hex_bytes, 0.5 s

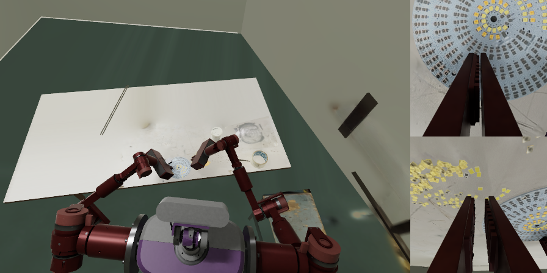R -34 1149 618, -46 86 21, -40 1 -91, 7. L -162 1154 560, 36 90 25, 56 0 -83, 0. Camera 1171, 2 83 56, 100 -3 0

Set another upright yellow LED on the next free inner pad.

82B80C81180D80B816EF9800800800800800800FFF
